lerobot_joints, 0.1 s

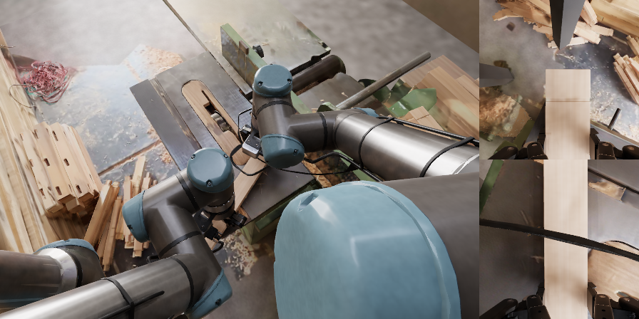R joints 96 -74 121 -136 -90 38, 466 -67 19, -1 0 -100, 53 85 0, 48. L joints 32 -94 144 -139 -90 -26, 282 48 18, 0 1 -100, 53 85 1, 48. Camera 89 -4 755, 44 0 -90, 0 -100 -1
{"right_j1.pos": 96.1, "right_j2.pos": -74.2, "right_j3.pos": 120.8, "right_j4.pos": -136.2, "right_j5.pos": -90.0, "right_j6.pos": 38.0, "right_grip.pos": 55, "left_j1.pos": 31.8, "left_j2.pos": -94.1, "left_j3.pos": 143.9, "left_j4.pos": -139.4, "left_j5.pos": -89.8, "left_j6.pos": -26.2, "left_grip.pos": 55}

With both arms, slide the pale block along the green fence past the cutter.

{"right_j1.pos": 96.1, "right_j2.pos": -74.3, "right_j3.pos": 120.5, "right_j4.pos": -136.2, "right_j5.pos": -90.1, "right_j6.pos": 39.3, "right_grip.pos": 9, "left_j1.pos": 33.1, "left_j2.pos": -94.0, "left_j3.pos": 143.6, "left_j4.pos": -139.6, "left_j5.pos": -90.0, "left_j6.pos": -23.9, "left_grip.pos": 9}
